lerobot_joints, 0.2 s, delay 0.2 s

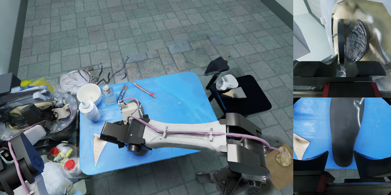R joints 57 123 94 -48 26 60, 285 36 213, 48 -7 -87, -12 -99 1, 86. L joints 13 160 105 16 9 98, 635 461 67, 78 2 -62, -62 0 -78, 20. Camera 115 47 860, 44 -17 -88, -36 -93 0
{"right_j1.pos": 56.8, "right_j2.pos": 122.9, "right_j3.pos": 94.1, "right_j4.pos": -47.9, "right_j5.pos": 26.4, "right_j6.pos": 60.3, "right_grip.pos": 99, "left_j1.pos": 12.6, "left_j2.pos": 159.7, "left_j3.pos": 104.9, "left_j4.pos": 15.7, "left_j5.pos": 8.7, "left_j6.pos": 97.9, "left_grip.pos": 23}

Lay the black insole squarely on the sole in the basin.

{"right_j1.pos": 56.8, "right_j2.pos": 126.8, "right_j3.pos": 94.4, "right_j4.pos": -48.9, "right_j5.pos": 26.3, "right_j6.pos": 60.3, "right_grip.pos": 100, "left_j1.pos": 12.8, "left_j2.pos": 156.8, "left_j3.pos": 99.8, "left_j4.pos": 18.7, "left_j5.pos": 8.6, "left_j6.pos": 97.6, "left_grip.pos": 23}
